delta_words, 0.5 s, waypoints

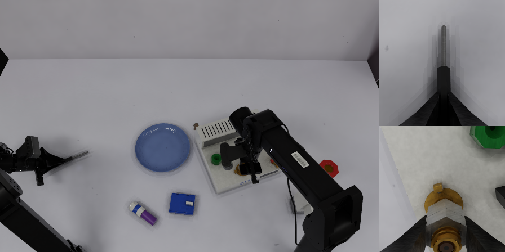R 171 789 337, 0 100 1, -7 -1 100, 34. L -451 861 380, 69 64 32, 42 0 -91, 13. Camera 877, 0 85 52, 100 1 0

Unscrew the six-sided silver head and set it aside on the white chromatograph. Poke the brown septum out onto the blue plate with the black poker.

R left 54 up 43 away 9 tipleft 11 close 12 L right 22 up 23 near 7 tipright 2 close 12
